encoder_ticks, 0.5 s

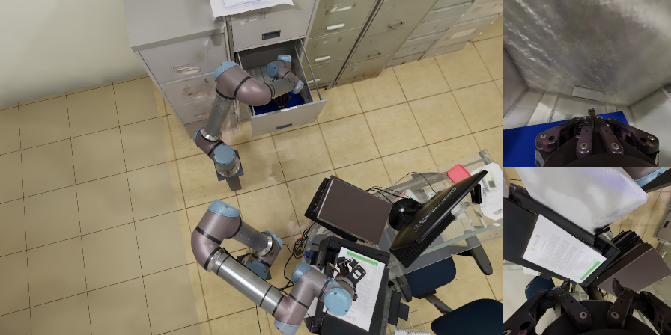R joints 44 -126 111 -95 -69 -41, 379 -373 1182, 48 1 -88, 1 100 2, 88. L joints 121 -57 96 -94 -118 -56, 409 566 793, -19 -65 -73, -96 -2 27, 0. Camera 39 -107 2306, 6 23 -97, 97 -26 0
2547,620,3308,969,1259,1580,88,3428,1405,3138,976,708,1408,0

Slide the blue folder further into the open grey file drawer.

2547,620,3308,969,1259,1580,88,3427,1409,3140,971,707,1407,0
